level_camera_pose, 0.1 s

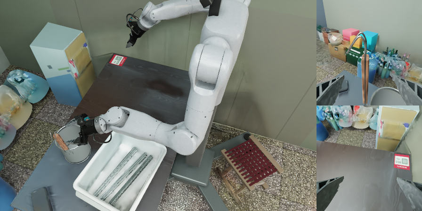R -172 969 1208, -57 81 10, 19 1 98, 82. L -401 987 599, -94 33 -10, -14 -11 98, 77. Camera 1327, 0 79 61, 100 0 0
R457742552443581510519501598082 L400747400406533490486489598077

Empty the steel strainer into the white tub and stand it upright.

L410740400406533491487488598083
